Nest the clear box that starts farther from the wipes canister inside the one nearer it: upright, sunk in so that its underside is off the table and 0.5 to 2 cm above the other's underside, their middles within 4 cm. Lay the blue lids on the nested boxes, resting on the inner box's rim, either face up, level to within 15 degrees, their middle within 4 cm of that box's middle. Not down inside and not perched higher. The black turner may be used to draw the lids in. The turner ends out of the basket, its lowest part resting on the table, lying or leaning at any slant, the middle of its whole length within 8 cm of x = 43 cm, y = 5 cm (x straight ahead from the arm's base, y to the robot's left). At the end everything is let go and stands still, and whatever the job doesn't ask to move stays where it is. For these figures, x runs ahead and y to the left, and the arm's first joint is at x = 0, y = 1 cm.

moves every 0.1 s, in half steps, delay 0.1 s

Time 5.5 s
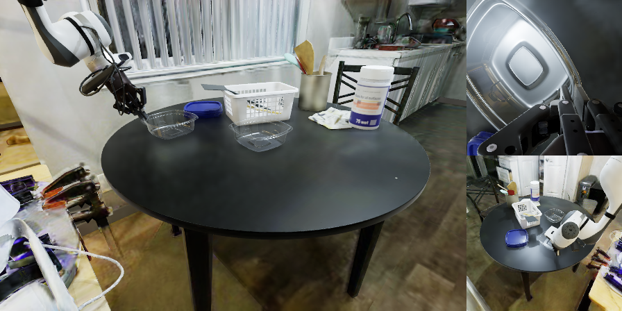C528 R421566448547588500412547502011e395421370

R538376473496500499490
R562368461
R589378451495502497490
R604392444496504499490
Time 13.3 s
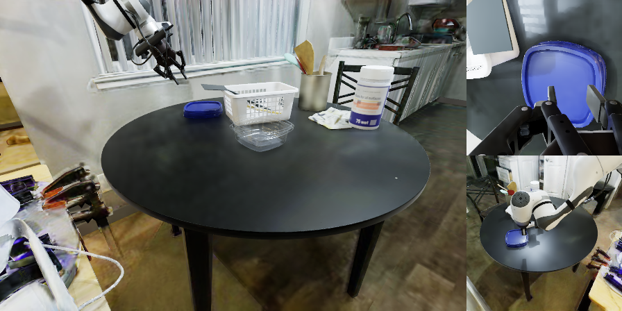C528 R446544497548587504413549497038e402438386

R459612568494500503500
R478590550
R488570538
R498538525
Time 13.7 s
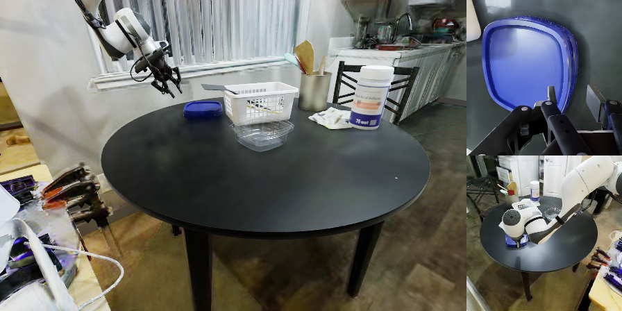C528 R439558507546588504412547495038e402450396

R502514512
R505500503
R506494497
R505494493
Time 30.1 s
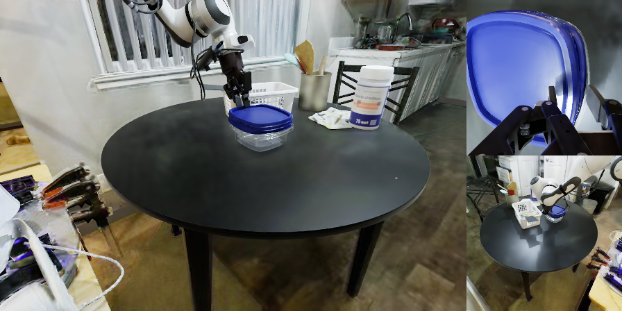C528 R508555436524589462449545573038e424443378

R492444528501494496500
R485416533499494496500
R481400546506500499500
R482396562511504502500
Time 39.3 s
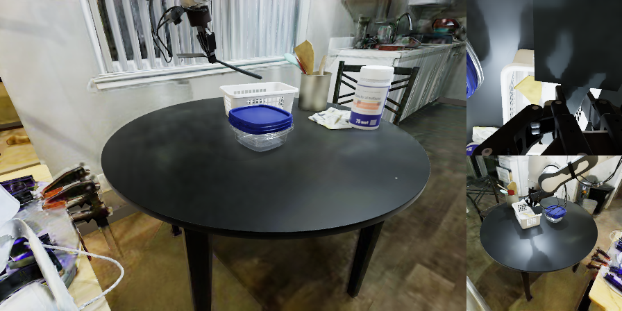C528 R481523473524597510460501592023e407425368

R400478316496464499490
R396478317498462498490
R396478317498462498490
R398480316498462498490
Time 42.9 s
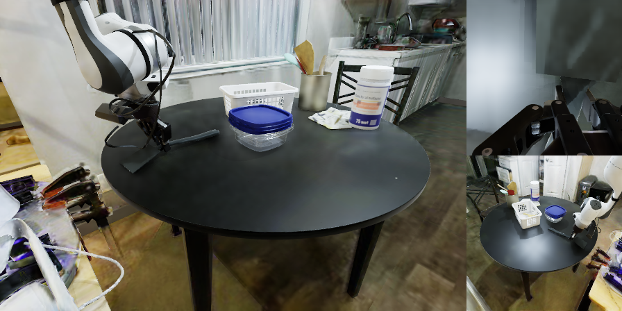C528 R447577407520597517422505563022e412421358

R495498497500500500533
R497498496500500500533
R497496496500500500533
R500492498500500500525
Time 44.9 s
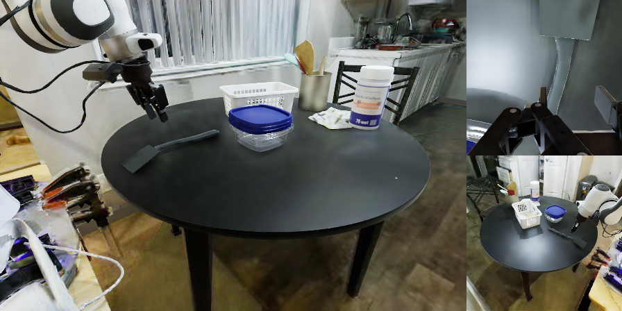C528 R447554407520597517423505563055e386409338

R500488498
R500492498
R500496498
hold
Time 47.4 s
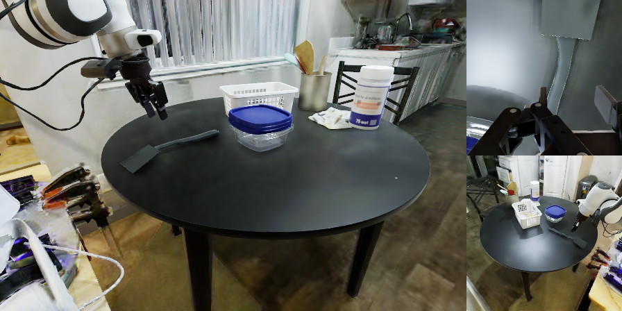C528 R447552406520597517422505563055e385409336

hold
hold
hold
hold
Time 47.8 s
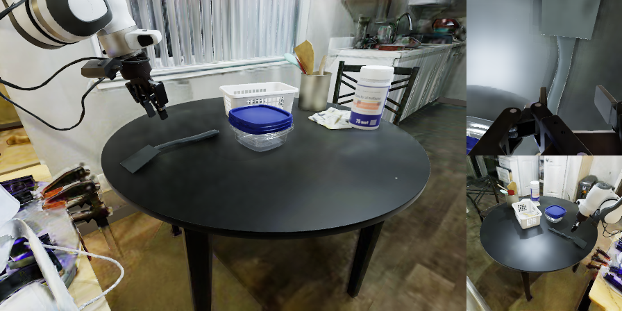C528 R447552407520597517422505563055e385409336

done
